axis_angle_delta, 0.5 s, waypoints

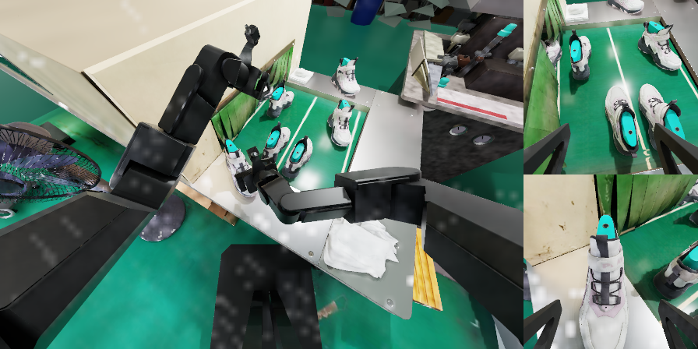R 495 66 177, 74 45 -50, 52 -86 0, 91. L 700 37 349, 62 -50 -61, -63 -78 0, 79. Base. Camera 219 25 616, 49 0 -87, 0 -100 0

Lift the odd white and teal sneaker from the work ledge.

right position: 5.0 4.7 -4.6; rotation: 0.06 0.00 1.00 3.3; gripper: 9.3
left position: 0.0 0.0 0.0; rotation: 0.43 -0.89 0.15 0.1; gripper: 8.0
base: 0.0 0.0 0.0
